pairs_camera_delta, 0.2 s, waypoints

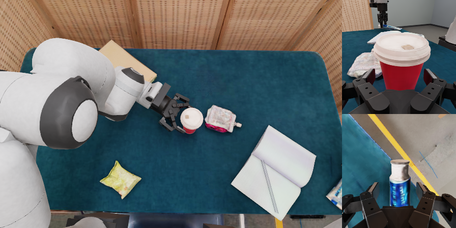R 676 209 816, -3 37 93, 73 64 -24, 64. L 69 27 848, 84 53 9, -47 81 -35, 85. Camera 861, 0 -37 -93

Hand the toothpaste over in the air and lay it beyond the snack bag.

R: position x=+7 y=+0 z=+2 rotation rx=+0.0 ry=+1.9 rz=-0.8 grip=+1 | L: position x=+4 y=+6 z=+0 rotation rx=+1.5 ry=-1.1 rz=-1.2 grip=+1
